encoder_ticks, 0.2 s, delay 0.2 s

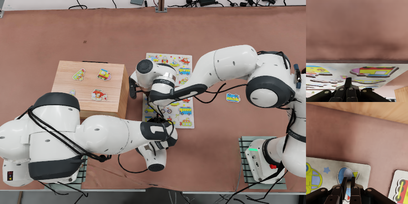R joints 39 49 27 -91 -28 132 -18, 324 81 20, 0 0 -100, 99 10 0, 12. L joints -86 31 1 -128 79 128 25, 202 32 20, 78 -2 -62, 2 100 -1, 0. Camera -52 39 1041, 31 2 -95, 0 -100 -2
2490,2602,2357,1011,1724,3553,1838,12,1066,2405,2064,596,2952,3507,2338,0

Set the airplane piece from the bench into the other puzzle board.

2490,2603,2357,1010,1723,3556,1840,29,1075,2448,2063,621,2952,3531,2336,0
